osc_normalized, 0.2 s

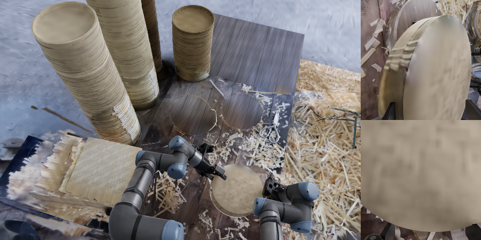R 467 -219 142, 2 41 -91, 100 -5 0, 88. L 480 -2 179, -6 -76 -65, -4 -65 76, 88. Camera -38 14 1502, 50 18 -85, 35 -94 0

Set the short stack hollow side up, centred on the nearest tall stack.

[0.037, -0.031, 0.001, 0.000, -0.001, -0.016, -1.00, 0.042, -0.028, -0.002, 0.001, 0.000, -0.012, -1.00]
